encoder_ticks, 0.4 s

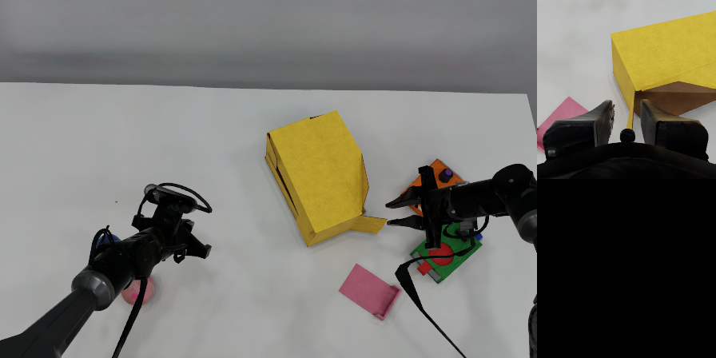R joints -11 109 -70 46 65 56, 361 -192 198, 9 66 -75, 99 2 14, 25. L joints -16 90 -42 -20 14 26, 337 191 173, 52 -24 -82, 40 92 -1, 0. Camera 37 43 1065, 41 0 -91, 2 -100 1
1922,3291,1256,2576,2788,2690,25,1863,3071,1569,1826,2212,2346,0

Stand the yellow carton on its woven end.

1886,3338,1300,2656,2704,2635,25,1863,3071,1569,1826,2212,2346,0
